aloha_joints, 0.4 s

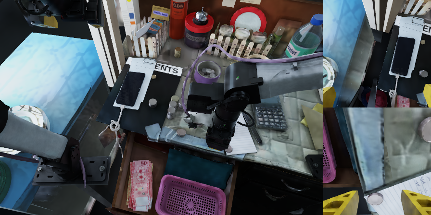R joints 78 119 92 -66 0 8, 81 -27 53, -1 -5 -100, 94 -35 1, 45. L joints -15 77 97 -84 -8 -14, 271 351 304, 45 2 -89, 2 -100 -1, 94. Camera -178 151 598, 56 -2 -83, -2 -100 1
[-0.263, 1.345, 1.697, -1.470, -0.133, -0.246, 1.00, 1.359, 2.081, 1.611, -1.150, 0.003, 0.144, 0.48]

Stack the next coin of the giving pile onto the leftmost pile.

[-0.263, 1.345, 1.697, -1.470, -0.133, -0.246, 1.00, 1.386, 1.943, 1.398, -1.037, -0.003, 0.180, 0.48]
